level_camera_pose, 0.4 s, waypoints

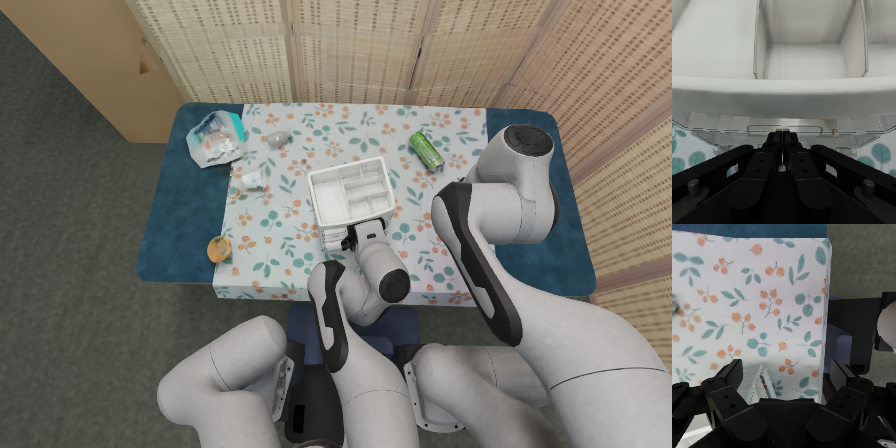R 285 741 298, 2 100 0, -2 0 -100, 85. L 56 917 337, -17 75 63, 96 0 26, 1. Camera 1059, -1 93 37, 100 1 0
R571685324502600500498500400085 L514729334483575563596500526001

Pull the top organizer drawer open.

L514729335483576563596500526035
